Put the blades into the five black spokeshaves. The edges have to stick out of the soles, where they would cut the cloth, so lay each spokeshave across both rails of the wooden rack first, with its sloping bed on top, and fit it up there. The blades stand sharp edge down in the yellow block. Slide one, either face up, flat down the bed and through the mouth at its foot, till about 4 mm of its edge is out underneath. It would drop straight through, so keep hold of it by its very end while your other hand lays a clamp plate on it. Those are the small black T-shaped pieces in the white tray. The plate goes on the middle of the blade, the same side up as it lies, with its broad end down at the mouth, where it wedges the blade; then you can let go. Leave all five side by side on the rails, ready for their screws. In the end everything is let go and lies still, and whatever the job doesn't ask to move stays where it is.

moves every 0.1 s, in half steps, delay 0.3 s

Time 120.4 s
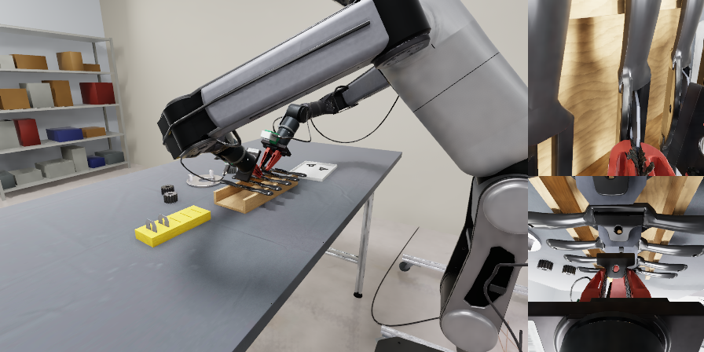C518 R500566485448569450575510435023 L497572480545561565536421550001

hold
hold
hold
R500504500
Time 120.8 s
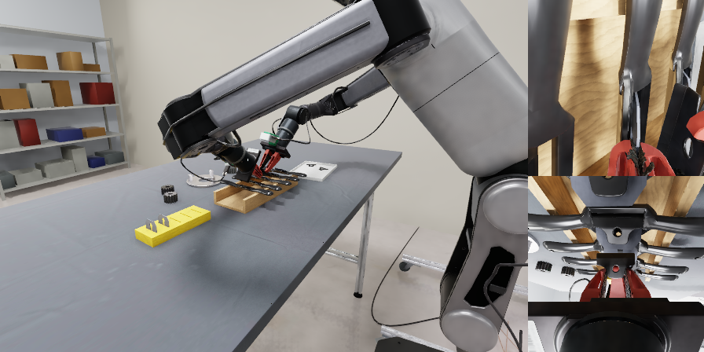C518 R500567484448570450575510435023 L497573480545561565536421550001

R500506498
R500508496
R500512494498500500490
R502512494
R504512494
R504506494
R504504494498498500490
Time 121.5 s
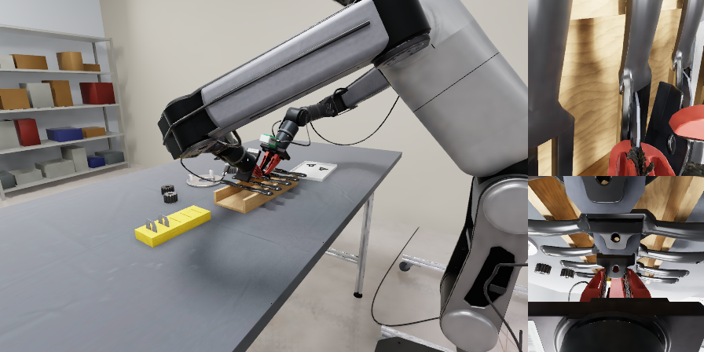C518 R500569483448570450575509435023 L497573480545561565536421550001

R504504494496496494490
R504506496494492490490
R502508496494490488490
R500508498495492486490
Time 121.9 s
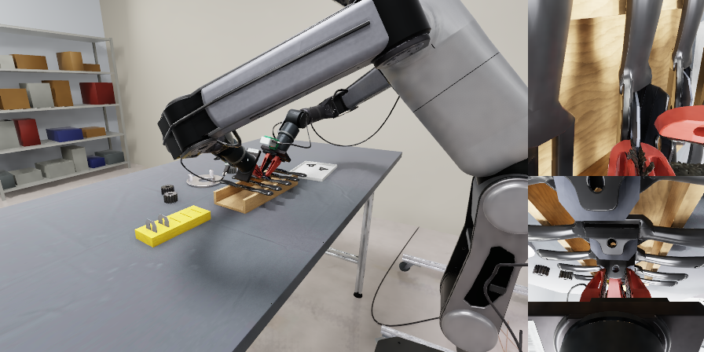C518 R500570483449569450575509435023 L497573480545561565536421550001

R502508500502496488490
R502508500506498490490
R502508500510498490490
R500508500514500487490
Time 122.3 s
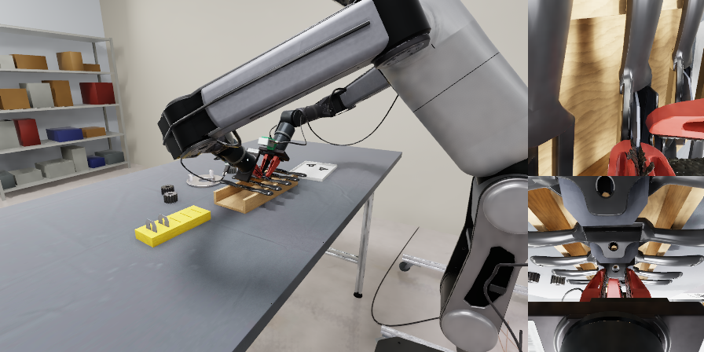C518 R500571483457571445579501439023 L497573480545561565536421550001

R502506500512500490490
R502506500510498494490
R502506500506500496490
R502506502
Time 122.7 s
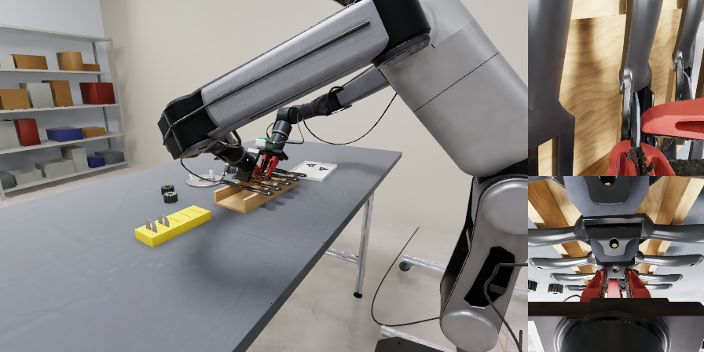C518 R500571483462577449580499439023 L497573480545561565536421550001

R502504502
R502504502
R502504502
R502504500
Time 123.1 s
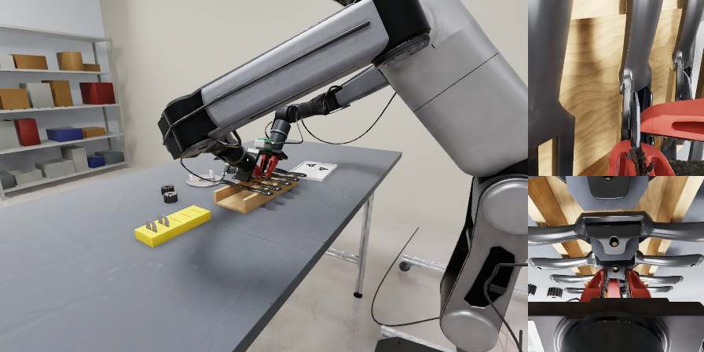C518 R500572483464579451579499439023 L497573480545561565536421550001

R502504502
R502504502
R502504502
R502504500502498500514
R500502500502498500508
hold
R498496500
hold
R498496500
